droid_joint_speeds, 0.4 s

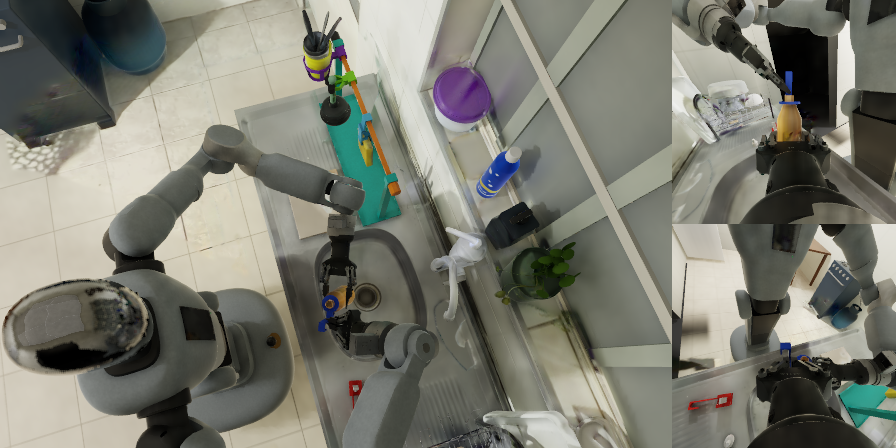R joints -132 -55 89 91 51 36 -76, 355 -57 247, -47 42 -78, 36 89 27, 4. L joints 17 -46 34 -81 -43 -14 75, 392 -14 161, -35 -89 -30, -89 42 -20, 53. Camera 347 -166 1444, 8 28 -96, 96 -29 0

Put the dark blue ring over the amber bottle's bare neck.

[-0.02, -0.01, -0.01, -0.01, -0.02, 0.01, 0.02, 1.00, 0.00, 0.00, 0.00, 0.00, 0.00, 0.00, 0.00, 0.88]
